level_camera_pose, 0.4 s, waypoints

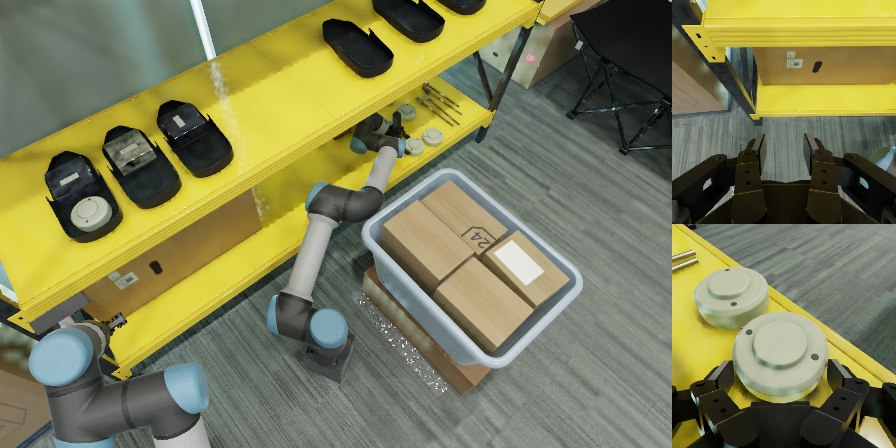R 321 1481 1307, 76 64 -4, -6 0 -100, 83. L -486 885 273, -31 87 39, 78 0 63, 35. Camera 1503, 0 86 52, 100 0 0
R580870577576564496494500400083 L379721318469587539578500563035

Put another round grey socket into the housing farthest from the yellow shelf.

R577866577575566495494499400043
